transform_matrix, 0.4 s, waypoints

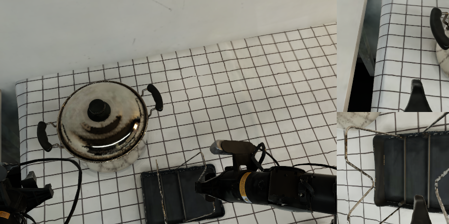R 165 -57 147, 32 40 -86, -7 -89 -44, 42. L 238 314 225, 72 4 -69, 7 -100 1, 41. Camera 17 67 835, 44 -10 -89, -22 -98 0
right matrix: 0.943 -0.069 0.325 0.165 -0.203 -0.893 0.401 -0.057 0.262 -0.445 -0.856 0.147; gripper: 0.042
left matrix: 0.690 0.067 0.721 0.238 0.050 -0.998 0.044 0.314 0.722 0.006 -0.692 0.225; gripper: 0.041

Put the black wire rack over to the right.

right matrix: 0.942 -0.073 0.327 0.178 -0.208 -0.892 0.401 -0.042 0.262 -0.446 -0.856 0.114
left matrix: 0.690 0.067 0.721 0.238 0.051 -0.998 0.044 0.313 0.722 0.006 -0.692 0.225; gripper: 0.042
